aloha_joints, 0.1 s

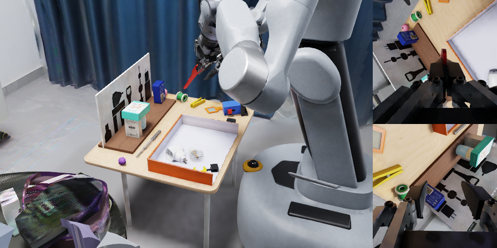R joints -18 23 -76 99 -52 -12 9, 385 -192 153, 57 53 -62, 20 64 74, 49. L joints 46 -51 25 -127 55 21 66, 337 3 260, 38 -39 -84, -67 52 -54, 4. Camera -54 1102 756, 32 -80 -51, -93 -36 -1
[0.809, -0.897, 0.443, -2.209, 0.968, 0.367, 1.147, 0.04, -0.312, 0.394, -1.324, 1.731, -0.912, -0.205, 0.155, 0.50]

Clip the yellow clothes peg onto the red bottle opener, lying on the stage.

[0.809, -0.897, 0.443, -2.209, 0.968, 0.367, 1.147, 0.00, -0.311, 0.392, -1.300, 1.756, -0.777, -0.196, 0.071, 0.49]
